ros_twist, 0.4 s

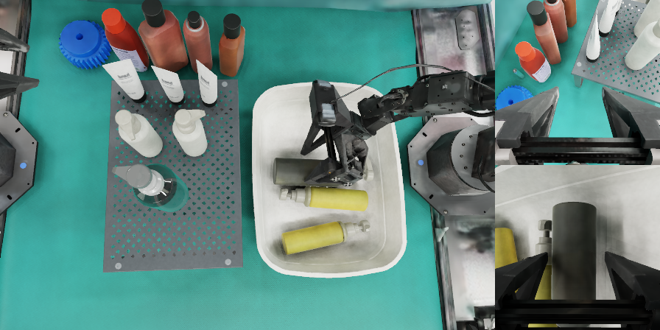R -4 -160 54, -32 55 -78, 92 -3 -40, 64. L 80 261 278, 26 -68 -68, -93 -36 0, 46. Camera -127 -8 691, 18 -5 -98, 0 -100 5

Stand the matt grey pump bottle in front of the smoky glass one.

right_twist: {linear: {x: -0.009, y: 0.014, z: -0.024}, angular: {x: 0.00, y: 0.00, z: 0.00}}
right_gripper: {position: 0.065}
left_twist: {linear: {x: 0.000, y: 0.000, z: 0.000}, angular: {x: 0.00, y: 0.00, z: 0.00}}
left_gripper: {position: 0.047}
